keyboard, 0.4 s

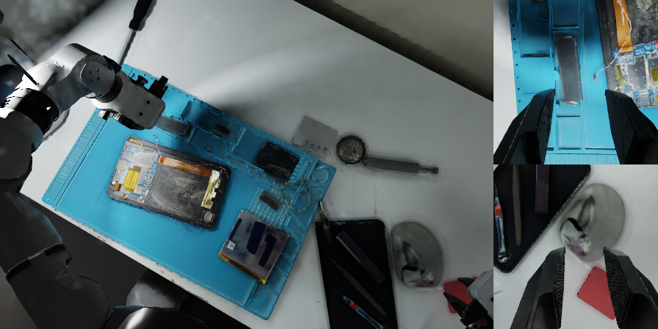R 316 752 -45, -40 81 43, 75 1 67, 27. L -166 784 236, 34 93 -11, -51 9 -86, 37. Camera 861, 0 98 19, 100 0 0

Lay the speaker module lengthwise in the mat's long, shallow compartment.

esc
